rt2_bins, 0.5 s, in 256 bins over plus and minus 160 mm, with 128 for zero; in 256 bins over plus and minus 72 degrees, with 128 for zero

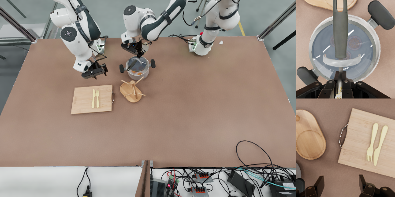R 393 -323 215, 0 0 -100, 37 -93 0, 68. L 192 -58 181, -1 3 -100, -54 -84 -2, 9. Camera 828 27 939, -34 -2 -94, 0 100 -2

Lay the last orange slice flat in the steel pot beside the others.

0 127 128 127 128 128 128 63 128 128 100 128 128 128 255
